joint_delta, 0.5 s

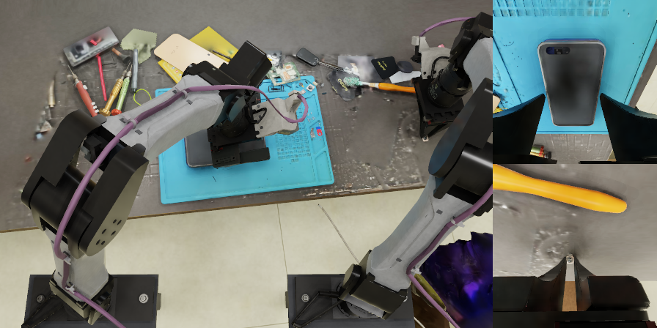R joints -25 124 89 -56 1 -32, 327 -404 12, -1 0 -100, 13 -99 0, 12. L joints -37 111 75 -43 11 45, 291 -1 28, 3 -27 -96, -99 -12 1, 86. Camera -1 0 852, 29 -4 -96, 0 -100 5

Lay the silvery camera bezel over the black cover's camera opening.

R503468541460488512496 L500462501489502500501
